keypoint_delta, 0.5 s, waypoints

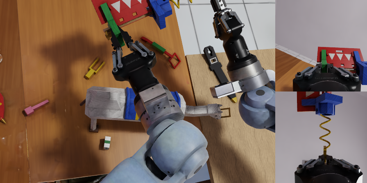R 253 562 468, -43 -31 85, -6 -93 -37, 7. L 38 591 358, -37 23 90, 88 -23 42, 14. Camera 872, 13 93 35, 99 -14 0

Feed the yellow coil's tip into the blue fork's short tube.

R488503495499495497500507502 L501501500488503494512497505
